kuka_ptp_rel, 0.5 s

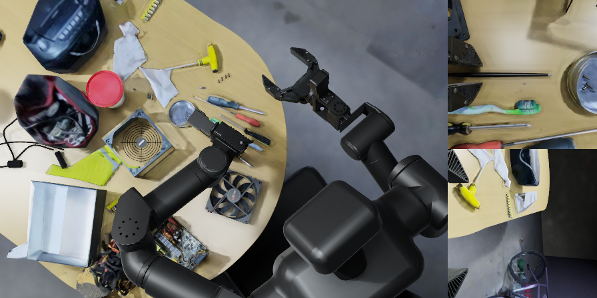R joints 22 -9 -3 -138 -10 38 4, 473 -220 166, 94 16 -29, 16 -99 -1, 108. L joints -75 28 -106 -109 160 -15 73, 348 23 23, 1 0 -100, 34 -94 0, 25. Camera 233 129 1409, 9 -7 -99, -57 -82 1

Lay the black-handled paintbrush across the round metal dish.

L: PTP_REL {A1 0.50, A2 -0.34, A3 -0.40, A4 0.94, A5 -0.33, A6 0.30, A7 -0.65}
L: GRIP(24.5)
